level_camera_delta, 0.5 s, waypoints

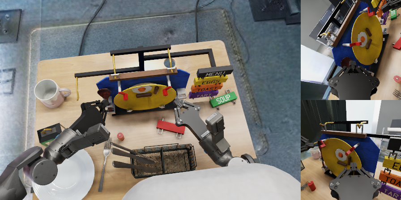R 80 723 273, -60 0 80, 80 0 60, 0. L -136 710 267, 52 29 80, 49 67 -56, 0. Camera 912, 0 93 36, 100 0 0

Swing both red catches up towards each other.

R500500500500500500500 L519504490508506496500
